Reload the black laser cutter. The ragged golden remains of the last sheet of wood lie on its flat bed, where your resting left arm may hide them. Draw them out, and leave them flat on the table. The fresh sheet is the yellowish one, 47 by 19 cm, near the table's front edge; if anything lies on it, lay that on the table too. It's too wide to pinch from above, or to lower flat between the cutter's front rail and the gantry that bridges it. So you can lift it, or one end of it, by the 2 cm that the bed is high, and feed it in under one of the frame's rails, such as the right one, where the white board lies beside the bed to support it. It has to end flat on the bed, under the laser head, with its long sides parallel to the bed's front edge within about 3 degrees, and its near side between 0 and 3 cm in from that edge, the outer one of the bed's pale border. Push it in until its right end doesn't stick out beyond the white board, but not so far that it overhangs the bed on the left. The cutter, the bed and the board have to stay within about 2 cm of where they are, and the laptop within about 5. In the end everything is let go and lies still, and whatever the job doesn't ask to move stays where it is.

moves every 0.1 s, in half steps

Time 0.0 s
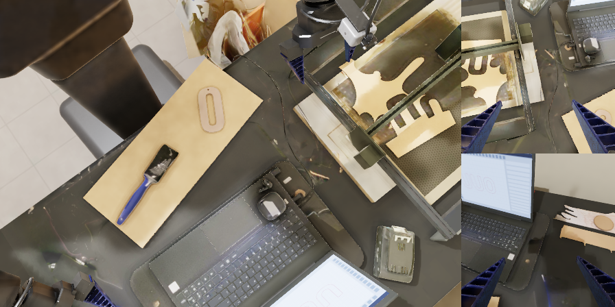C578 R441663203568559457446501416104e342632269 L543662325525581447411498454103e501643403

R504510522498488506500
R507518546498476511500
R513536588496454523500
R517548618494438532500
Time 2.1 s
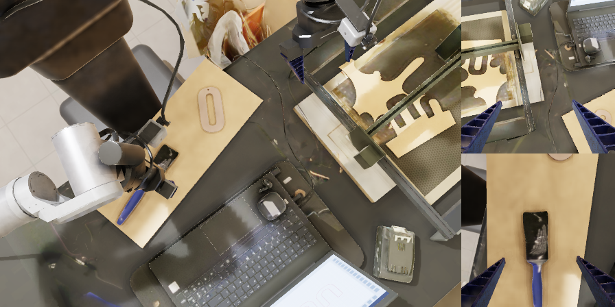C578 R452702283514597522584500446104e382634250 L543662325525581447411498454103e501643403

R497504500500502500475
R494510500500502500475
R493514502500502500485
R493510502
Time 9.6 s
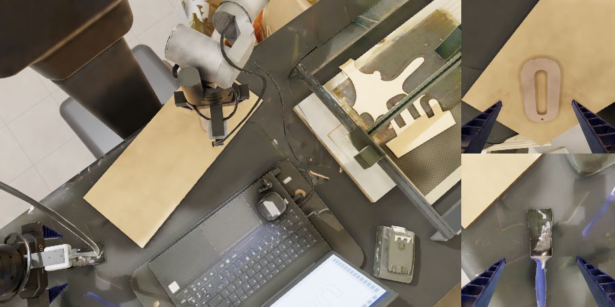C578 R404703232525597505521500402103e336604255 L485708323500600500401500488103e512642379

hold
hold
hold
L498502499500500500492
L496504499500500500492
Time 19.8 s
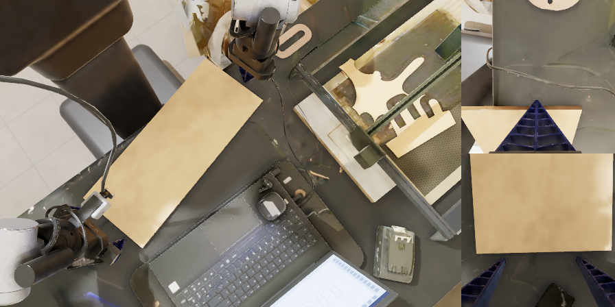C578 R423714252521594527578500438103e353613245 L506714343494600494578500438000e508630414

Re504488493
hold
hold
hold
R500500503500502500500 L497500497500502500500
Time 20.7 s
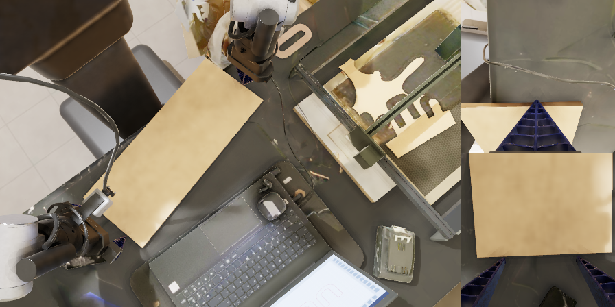C578 R424714253521594526578500437103e354612244 L505714342493599492578500437000e508630413

R510494516e511492491 L488498489495500506500
R511494515e511488491 L492498491
R515492513 L489496488
R515494513 L489488488
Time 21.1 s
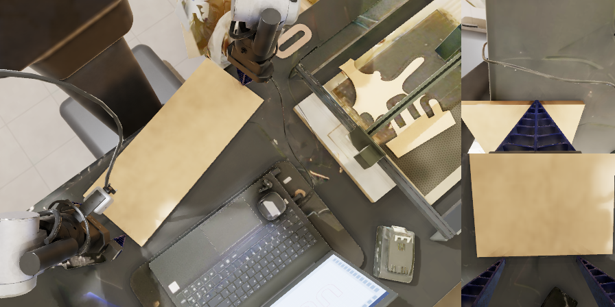C578 R424714254520595525578501437103e355610243 L505714341492599491578500437000e508630413

R514494512 L488478489
R512496513 L489468488
R512496513 L489462488
R512496513 L491462489
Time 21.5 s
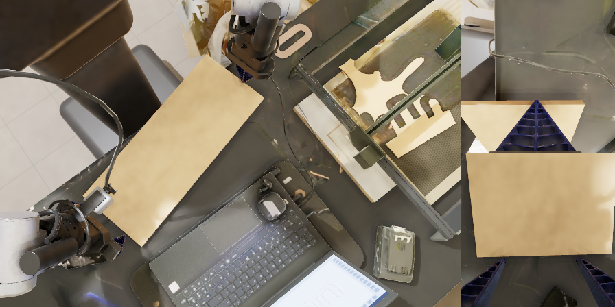C578 R424714254520595525578501437103e356610243 L505709341492599491578501438000e509629414

R514494512e508490494 L491464489
R515494513e508490494 L489478491
R516494512 L489490491
R515496513 L489494491
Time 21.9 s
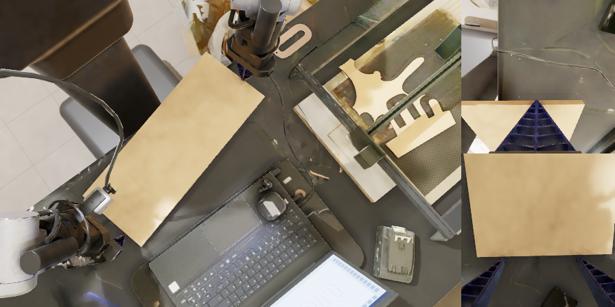C578 R423714254519595525578501437103e356609242 L505706341492599491578500437000e511627413

R515496513 L491494492
R515496513 L491496492
R515494513 L488496492
R515494513 L488496492
R515496513 L488496492
R514496515502502494500 L498496485497504503500
R512496516502506494500 L506496478497508503500
R509494524504514495500 L524496463497514503500
R509494529503520497500 L536498452497520503500
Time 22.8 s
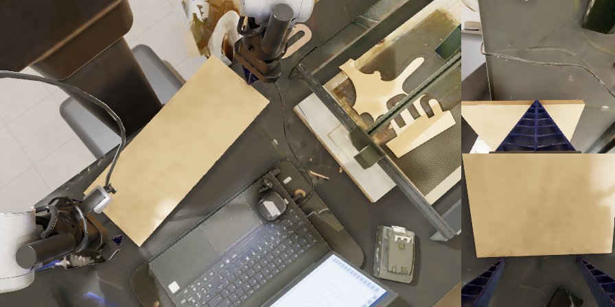C578 R423714255521595523573501431103e355609243 L510706337492599492573500431000e514628409

R512494535503520497500 L547496443496522502500
R514494539502520494500 L547498443497522503500
R518492540502522494500 L547498443497522503500
R519492543504522495500 L546498444499522504500
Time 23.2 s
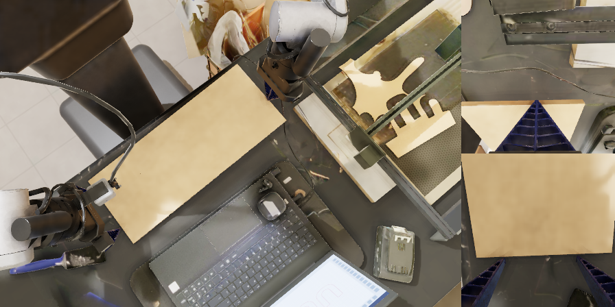C578 R422714259524595519562500421103e352609244 L520705328491599492562500422000e519628399

R524492545502520494500 L546498444500522503500
R527494548502520494500 L546498444500522503500e515508428
R532494552504522495500 L546498447499522504500e512506428
R536492550502522494500 L544498446499522504500
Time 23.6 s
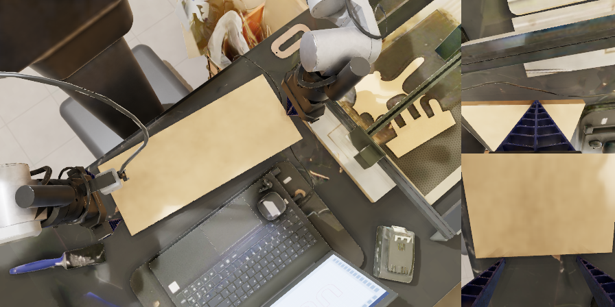C578 R425714267527595514546500411103e352615247 L534705317489599494546500411000e523629383

R541492554504518493500 L542498457499520504500
R543492554502516494500 L539500468499516504500
R551490548502510494500 L536504489499510504500
R557490539502504494500 L531504501499504504500
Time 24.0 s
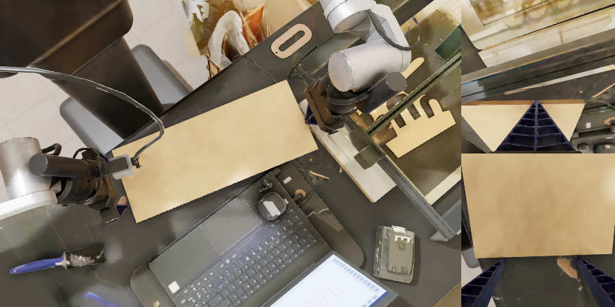C578 R431714276529595512537500407103e355623250 L544706313489599495537500407000e525626374

R549490526502500494500 L518504507
R541492520502500494500 L509500502
R528492511 L495500496
R523492507500500494500 L490498494
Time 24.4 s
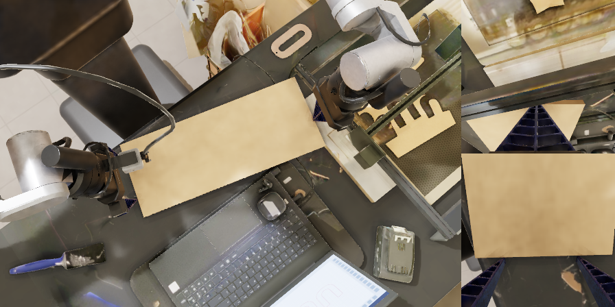C578 R434714279529595512536501407104e358627251 L548706314489599496537500407000e526625373

R519492503 L485498492
R519490506501500493500 L485500492
R519490506502500494500 L485500492
R519490506502500494500 L485498492
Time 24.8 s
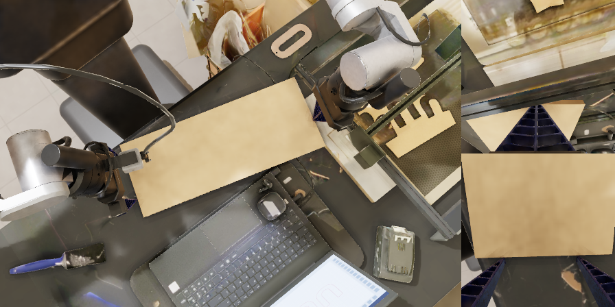C578 R434714279529595512536501407104e358627251 L548706314489599496538500407000e526625373

R520490504501498493500 L487498494
R519492503501498493500 L487500494
R519492503500500494500 L487500494
R519492506 L485498492
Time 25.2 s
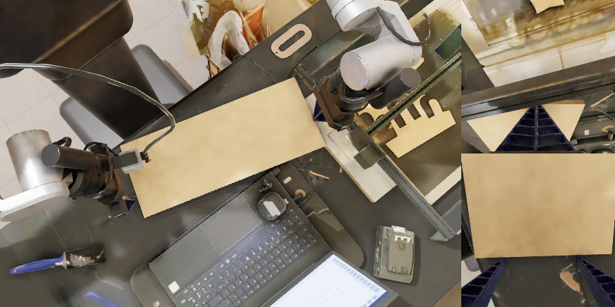C578 R434714278529595511536500407104e358627251 L548706314488599496537500407000e526625373

R518492507 L485498492
R518490507502498494500 L485498492
R519490506502498494500 L485498492
R520490504501500493500 L485498492
